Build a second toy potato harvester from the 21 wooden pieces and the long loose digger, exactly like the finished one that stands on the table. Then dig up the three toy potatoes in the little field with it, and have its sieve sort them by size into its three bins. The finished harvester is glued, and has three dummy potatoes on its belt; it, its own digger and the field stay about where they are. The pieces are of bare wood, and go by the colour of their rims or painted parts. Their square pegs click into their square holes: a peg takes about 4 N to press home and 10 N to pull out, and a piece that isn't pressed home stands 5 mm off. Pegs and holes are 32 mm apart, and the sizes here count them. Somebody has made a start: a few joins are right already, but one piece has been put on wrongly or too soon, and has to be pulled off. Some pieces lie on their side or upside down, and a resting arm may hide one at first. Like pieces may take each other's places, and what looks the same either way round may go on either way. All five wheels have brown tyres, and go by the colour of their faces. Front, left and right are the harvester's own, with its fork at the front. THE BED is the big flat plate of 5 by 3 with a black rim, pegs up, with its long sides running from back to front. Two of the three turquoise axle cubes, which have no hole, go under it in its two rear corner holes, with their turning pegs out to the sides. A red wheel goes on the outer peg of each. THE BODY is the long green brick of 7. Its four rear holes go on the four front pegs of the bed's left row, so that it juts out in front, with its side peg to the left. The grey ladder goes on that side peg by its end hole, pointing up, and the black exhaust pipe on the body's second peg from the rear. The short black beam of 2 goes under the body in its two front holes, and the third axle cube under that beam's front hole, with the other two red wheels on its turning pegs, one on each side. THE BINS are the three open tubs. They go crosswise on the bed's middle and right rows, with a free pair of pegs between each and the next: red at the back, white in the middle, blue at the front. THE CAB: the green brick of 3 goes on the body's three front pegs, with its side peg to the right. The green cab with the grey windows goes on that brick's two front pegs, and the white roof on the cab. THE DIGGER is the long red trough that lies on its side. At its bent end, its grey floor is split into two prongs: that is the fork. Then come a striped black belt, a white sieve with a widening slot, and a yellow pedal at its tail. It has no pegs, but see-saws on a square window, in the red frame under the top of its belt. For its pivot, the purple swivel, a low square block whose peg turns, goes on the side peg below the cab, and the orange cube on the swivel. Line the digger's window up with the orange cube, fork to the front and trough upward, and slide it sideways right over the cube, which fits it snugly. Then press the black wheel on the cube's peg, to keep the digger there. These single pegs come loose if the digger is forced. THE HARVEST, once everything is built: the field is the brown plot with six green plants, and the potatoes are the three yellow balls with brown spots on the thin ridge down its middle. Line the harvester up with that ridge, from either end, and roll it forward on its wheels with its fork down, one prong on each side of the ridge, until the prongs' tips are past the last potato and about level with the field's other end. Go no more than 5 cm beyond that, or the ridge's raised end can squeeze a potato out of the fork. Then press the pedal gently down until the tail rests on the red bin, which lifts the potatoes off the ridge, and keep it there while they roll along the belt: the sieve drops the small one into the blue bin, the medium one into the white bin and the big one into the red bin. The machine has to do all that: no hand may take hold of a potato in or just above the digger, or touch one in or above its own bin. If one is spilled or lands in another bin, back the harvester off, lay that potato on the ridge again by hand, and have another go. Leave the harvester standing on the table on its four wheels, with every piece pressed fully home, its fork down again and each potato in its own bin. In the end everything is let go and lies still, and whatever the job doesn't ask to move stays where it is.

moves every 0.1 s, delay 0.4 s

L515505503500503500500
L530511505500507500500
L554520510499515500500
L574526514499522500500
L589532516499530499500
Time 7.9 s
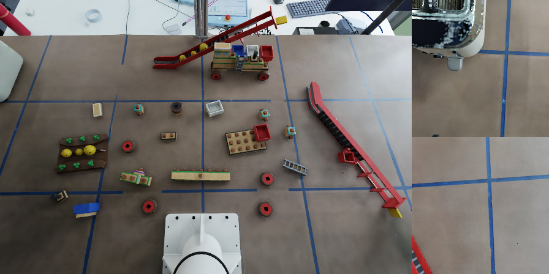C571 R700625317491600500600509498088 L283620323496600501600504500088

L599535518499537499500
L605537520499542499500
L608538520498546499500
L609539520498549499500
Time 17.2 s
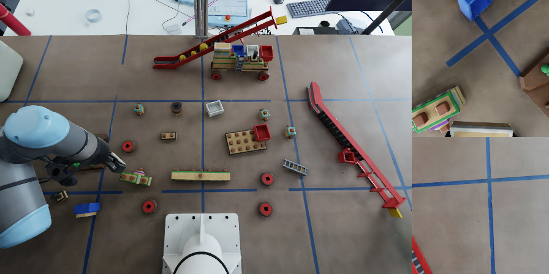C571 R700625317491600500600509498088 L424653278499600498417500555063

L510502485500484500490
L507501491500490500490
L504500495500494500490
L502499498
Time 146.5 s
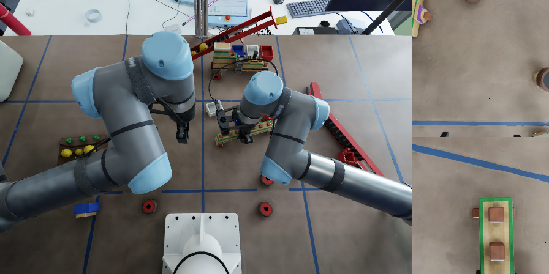C571 R534663308500600499475501597033 L483636300499600500508500600073

L450529406500527499500
L451530409500526500500
L453529413500524500500
L458527422500520500500
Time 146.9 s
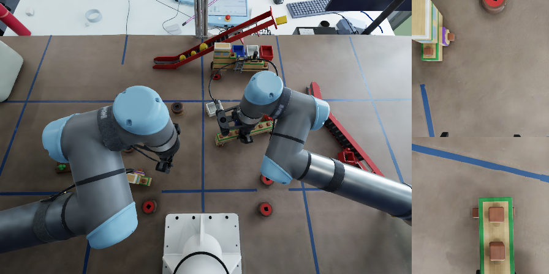C571 R534663308500600499475501597033 L471643278500600500527500596073

L463526431500517500500
L471522446500513499500
L478519458500509499500
L484515470500506499500
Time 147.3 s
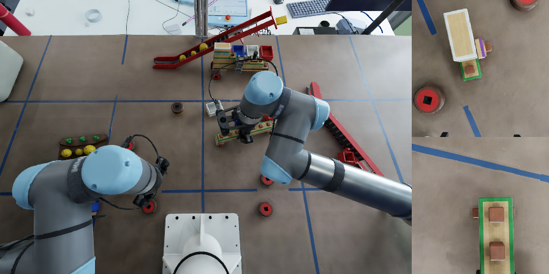C571 R534663308500600499475501597033 L460651256499600500547501588073

L489513479500504499500
L493508487
L496505493
L498503496
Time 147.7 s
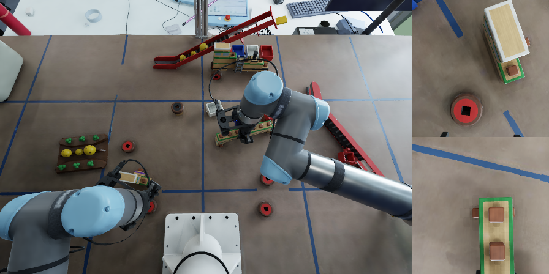C571 R534663308500600499475501597033 L453656243499600499556501583073

L499501499
hold
hold
hold
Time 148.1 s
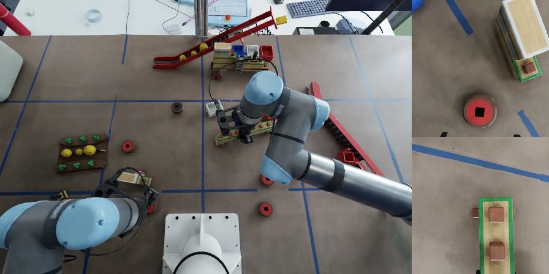C571 R534663308500600499475501597033 L451658240500600499557500582073

L496510502500501501500
L493520504501502501500
L492529506
L491535507
L493537506
L495538505
L497531503
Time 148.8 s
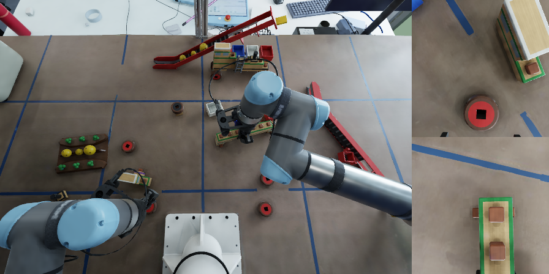C571 R534663308500600499475501597033 L450661240500600500558501581073

L498525502
L499516502
L500509502
L501504501500501500460
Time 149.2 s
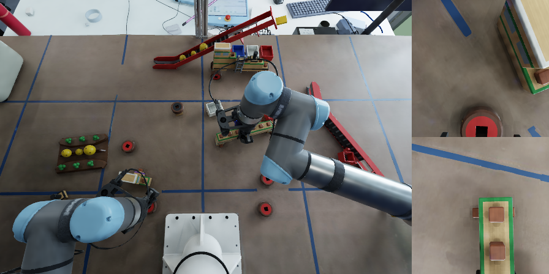C571 R534663308500600499475501597033 L449670241499600500559500581073

L501502501500501500460
L501500501500500500460
hold
L500499501500500500460
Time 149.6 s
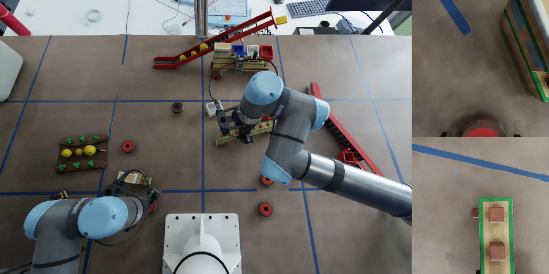C571 R534663308500600499475501597033 L448674242499600500559500581073

L500499500500500500460
L500499500500500500460
L500499500500500500460
hold
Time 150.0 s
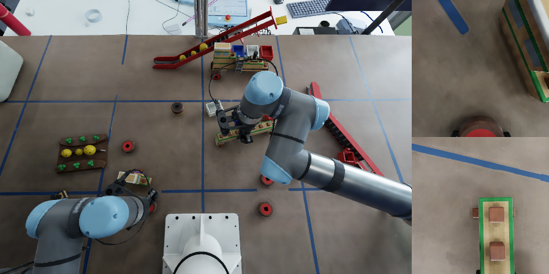C571 R534663308500600499475501597033 L449674242499600500559500581052

hold
R499486500499503501490 L502487504501500498490
R498472499497505502490 L504475509502500497490
R487457496489516505490 L510466528508499492490
R476445494482525508490 L516460546513499488490
R460448491475534509490 L524459565520498481490
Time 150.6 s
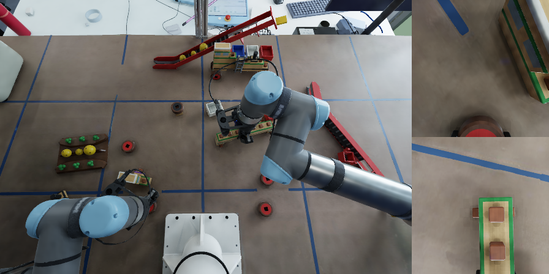C571 R534662308500600499475501597033 L448674242499600500559500581052

R448455488470539509490 L530459579525498476490
R440467487466542506490 L534461589529498471490
R436476486463543504490 L536462595532498468490
R434485486462541502490 L534468595532498468490
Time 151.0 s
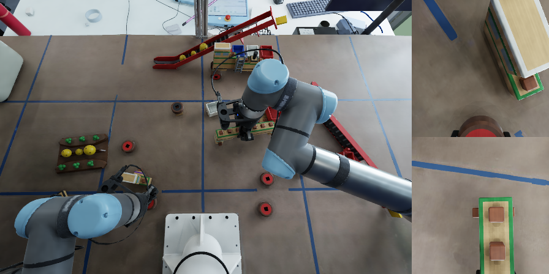C571 R531653307495599490489510599033 L451666249506600507558490581052

R434491486462539500490 L533471593531498469490
R438498487466533498490 L529477584526498474490
R442503488469529497490 L526482575522498478490
R452506490475522497490 L521488559516498484490
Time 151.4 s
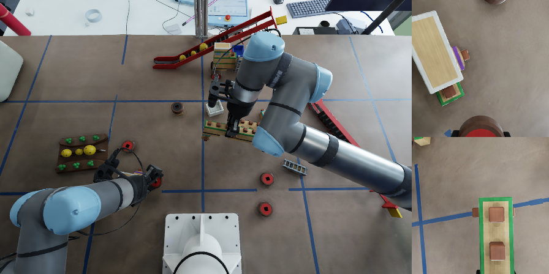C571 R517646303483592466522537590033 L460657270530590531551458575052

R461508492481516497490 L517493546512499488490
R470509492486511498490 L513498534508499492490
R477510493489508499490 L511501526505499495490
R484507495493505499490 L507502517503500497490
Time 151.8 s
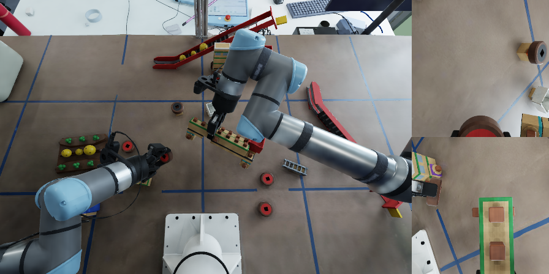C571 R503646300472581448545559567033 L468651290547574549538433564052

R489504496496503500490 L504502511
R493502498 L502502506
R495500498 L501502503
R496499499 L500502501
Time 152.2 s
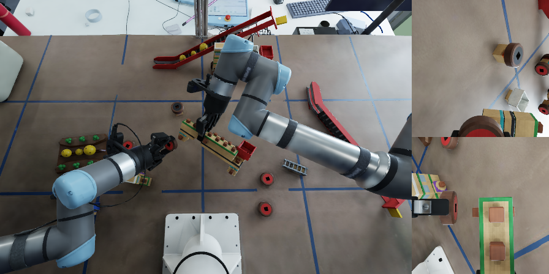C571 R497649299468575442552565556033 L471650298551567554533427560052

R496499499 L500502501
R497499499
R498499499
hold
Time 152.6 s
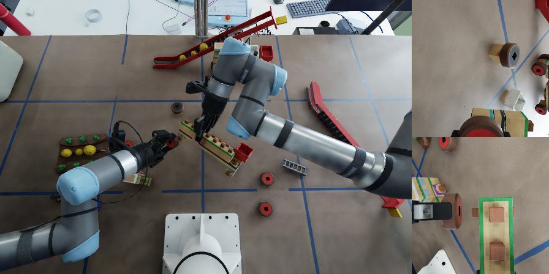C571 R496649298468574441553566554033 L471651299552566554532426559052

hold
hold
hold
R515500501506494501490
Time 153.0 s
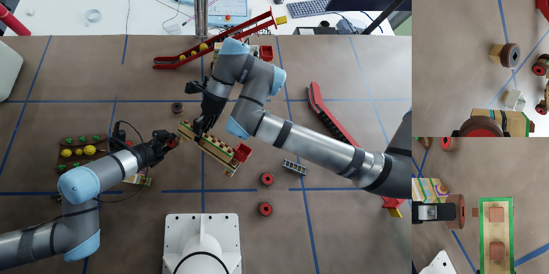C571 R495649298467574441553566554033 L471651300552566554533426559052

R529501502512489502490
R546503504522480503490
R559505506530473503490
R564505507536466502490
R566505507539461501490
R566506506538457498490
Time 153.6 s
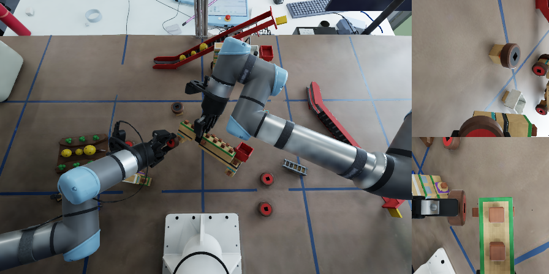C571 R498649298470577444548563560033 L471651300552566554533426559052

R565506507537456496490
R562508506533458494490
R559509506529461493490
R551511505523468493490
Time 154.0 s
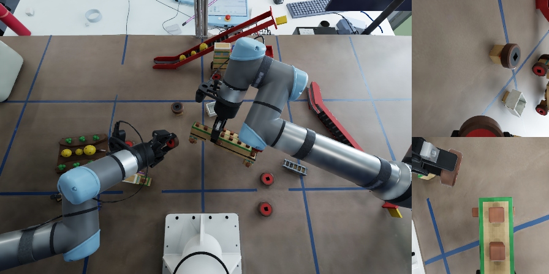C571 R513651300481591462526542587033 L471651300552566554533426559052

R544512505519473493490
R534513504514480494490
R525514503510485495490
R517511502506491496490
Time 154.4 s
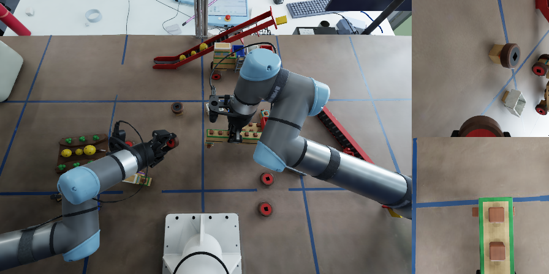C571 R527653301494599484495516599033 L471651300552566554533426559052

R510508501504495498490
R506504501502497499490
R504502501
R503501501
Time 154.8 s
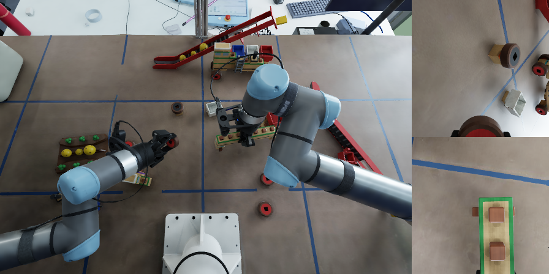C571 R534656302501600495479505598033 L471651300552566554533426559052

R502501500
hold
hold
hold
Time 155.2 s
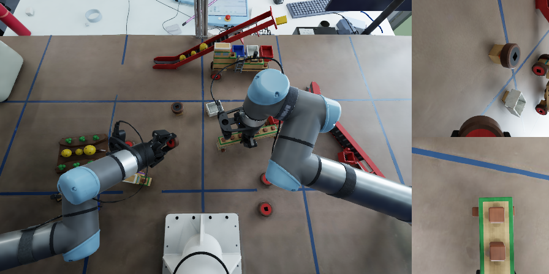C571 R535656302501600496477504597033 L471651300552566554533426559052

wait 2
R498501506
R497502511
R496503516500500499490
R495503521
R495505519
R496506517
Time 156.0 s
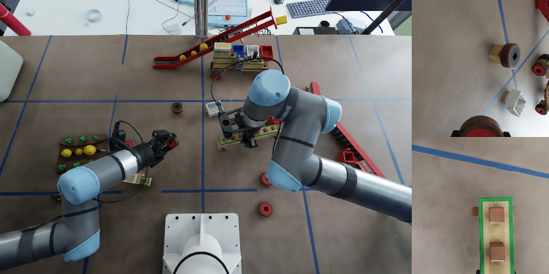C571 R536657302502600496476504597033 L471651299552566554533426559052

R497505512
R498504508
R499502505
R499501504
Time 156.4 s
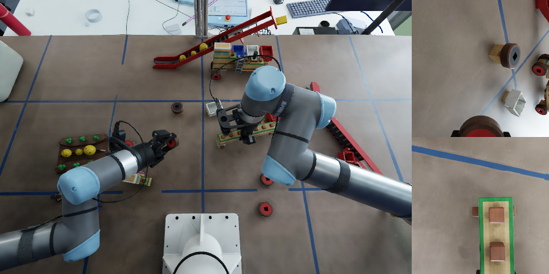C571 R535658306503600496476504597033 L471651299552566554533426559052

R499500503
R499499503
R499499502
hold
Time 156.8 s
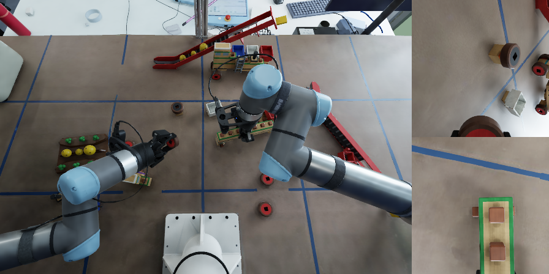C571 R534659308503600496476504597033 L471651299552566554533426559052

hold
hold
hold
hold
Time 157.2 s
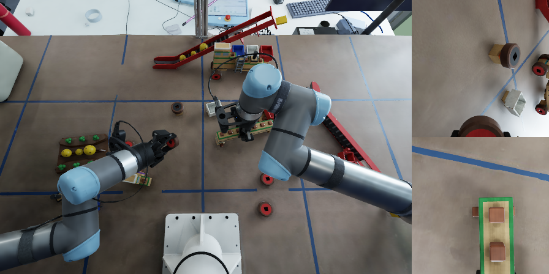C571 R534659308503600496477504597033 L471651299552566554533426559052

R501501499
R501502499
R501502499
R501502499
R501503499
R501503499
R501504499
R501503499
R500503499
R500503500
R500503500
R500503500
hold
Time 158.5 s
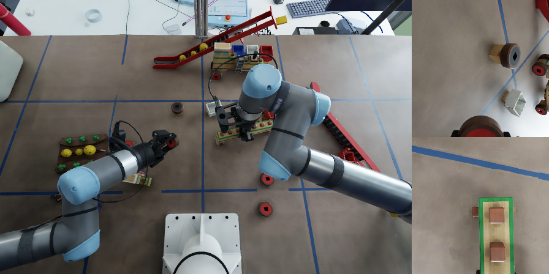C571 R534660308503600496477504597033 L471651299552566554533426559052

hold
hold
hold
hold
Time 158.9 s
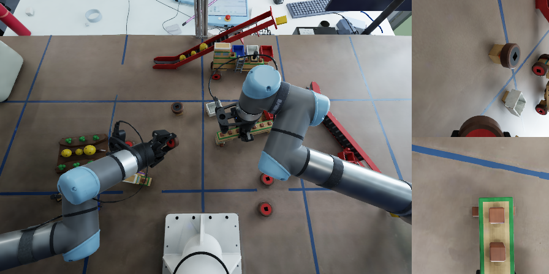C571 R534661308503600496477504597033 L471651299552566554533426559052

R500501500500499499490
hold
R500502500
hold
R499502500499500499490
R499502500
R499502500
R499503500
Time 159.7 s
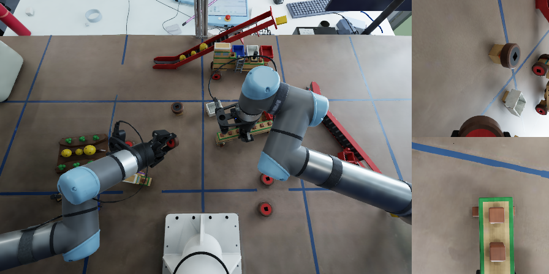C571 R535661308503600496476504597033 L471651299552566554533426559052

R500503500
R500503500
R500503500
R500503499499500500490
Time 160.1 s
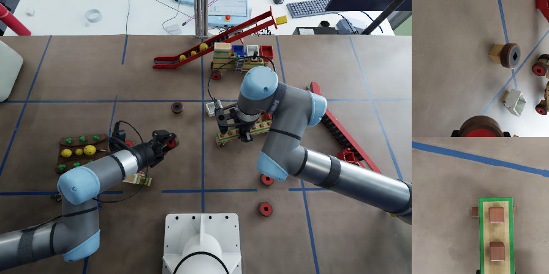C571 R535662308504600496476505597033 L471651299552566554533426559052

R500502499
hold
R500500500
hold
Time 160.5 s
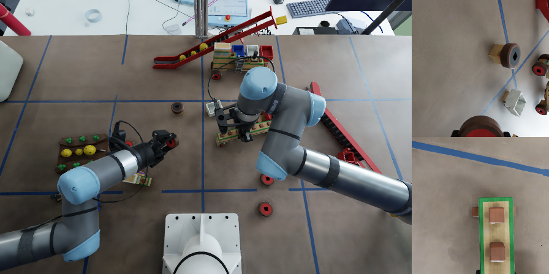C571 R535663309504600496476505597033 L471651299552566554533426559052

hold
hold
hold
R500498500
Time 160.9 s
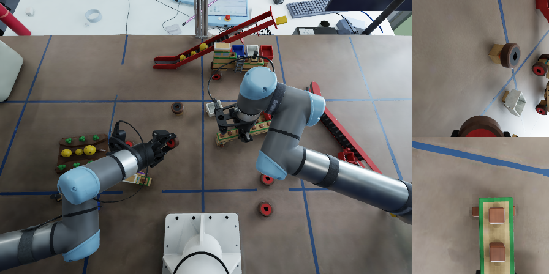C571 R535663308504600495476506597033 L471651299552566554533426559052

R500497500
R500493500
R500488500
R500482501
R499477502
R499480502
R499485502
R499490501
R499493501
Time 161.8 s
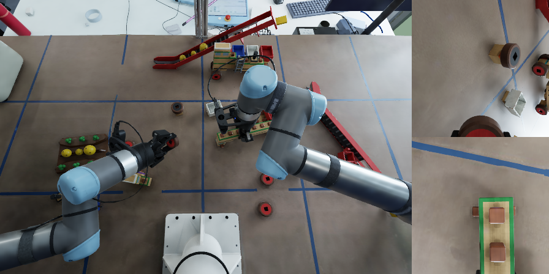C571 R535660308505600495476506597033 L471651299552566554533426559052

R499495501
R499496502
R499497502
R499498501
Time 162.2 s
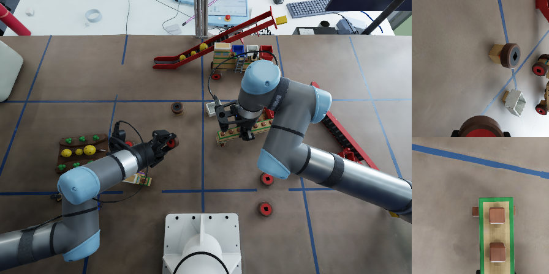C571 R535657308505600495476506597033 L471651299552566554533426559052

hold
hold
hold
hold
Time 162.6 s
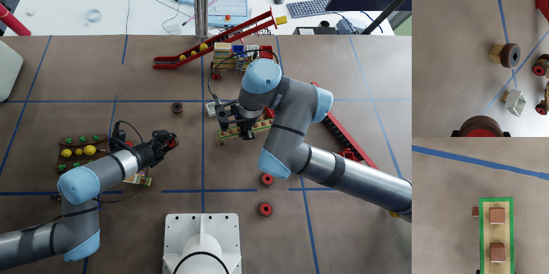C571 R535656308504600495476506597033 L471651299552566554533426559052

hold
hold
hold
hold
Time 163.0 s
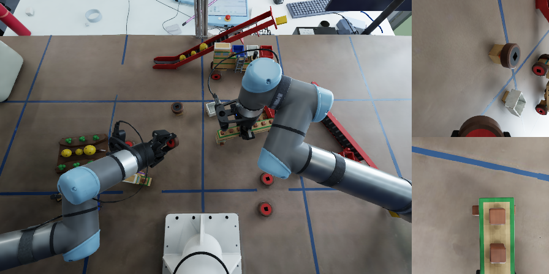C571 R535656308504600495476506597033 L471651299552566554533426559052

hold
hold
hold
hold
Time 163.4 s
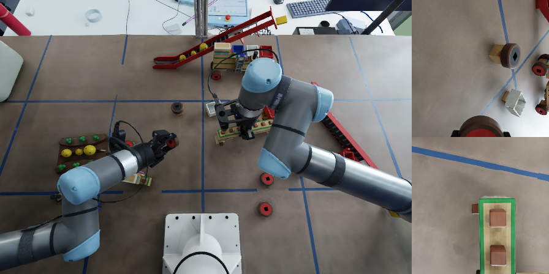C571 R535656308504600495476506597033 L471651299552566554533426559052

hold
hold
hold
hold
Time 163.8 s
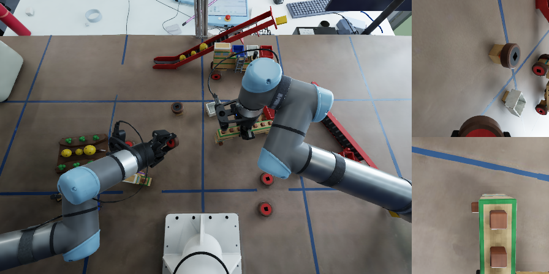C571 R534656308504600495476506597033 L471651299552566554533426559052

R500489500 L501492501503503501490
R500479501 L503483502506506503490
R502462501 L506483505508508504490
R504448502 L509484509509509505490
R510429504499502501490 L509492510508508505490
R515414504498505502490 L510497510507507504490
R503416501490516505490 L508500507505505503490
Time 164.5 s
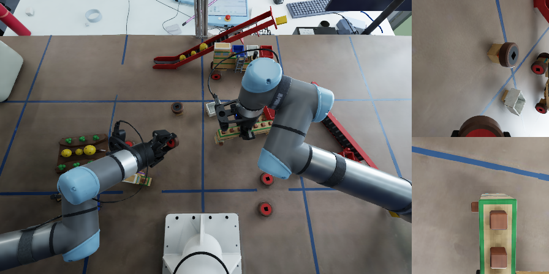C571 R535654308505600495476506597033 L472649300552566554535425556052

R490422497483528508490 L505502505503503502490
R474445492475537508490 L503501503
R461464489470543508490 L501501502
R454484487466546506490
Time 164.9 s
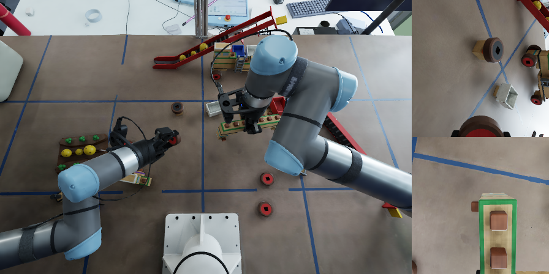C571 R537637309504600493479507597033 L474647302553564555542423549052

R451499487463546504490
R448511487461545501490
R448520487459544499490
R445532487463537497490
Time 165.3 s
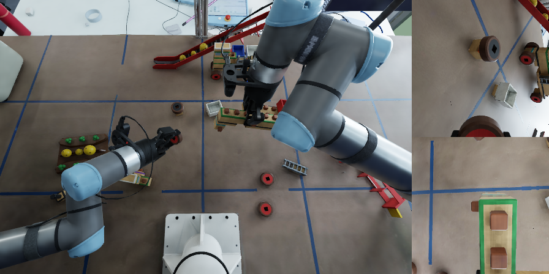C571 R530625306492596473508527596033 L475647302554564555543423547052

R442541486467531496490
R445546487477521497490
R448548486485513498490
R458542488492507499490
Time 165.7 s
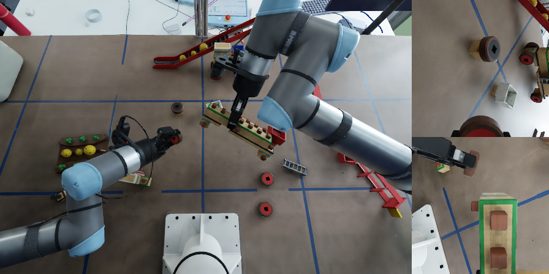C571 R518629303476583450540555573033 L475648303553564555543423547052

R466535490496503500490
R475527493
R481521495
R487514497
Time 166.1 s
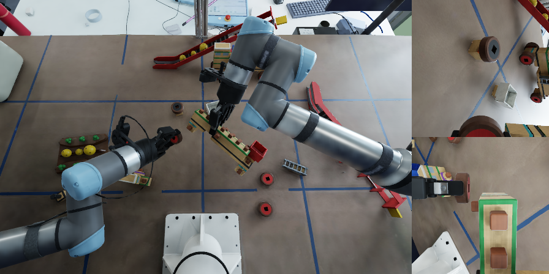C571 R505640300469574440552566554033 L475648303553564555543423547052

R492508498
R495504499
R497501499
R498500499
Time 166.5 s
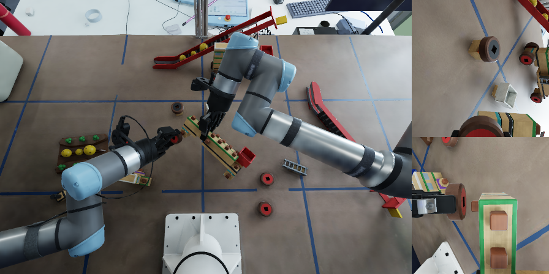C571 R499647298468573439553567552033 L475648303553564555543423547052

hold
hold
hold
hold
